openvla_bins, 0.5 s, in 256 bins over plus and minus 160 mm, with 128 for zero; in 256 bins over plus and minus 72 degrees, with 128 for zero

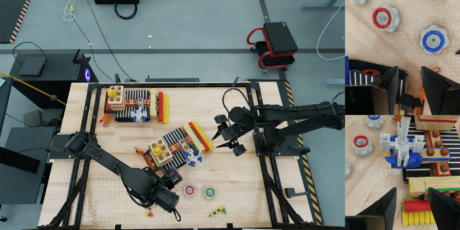R 187 117 873, -64 53 56, -44 -85 29, 33. L -28 291 831, 30 30 91, -77 64 4, 25. Camera 1016, 0 -43 -90

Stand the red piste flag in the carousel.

128 128 128 128 128 128 108 101 161 138 133 135 194 82
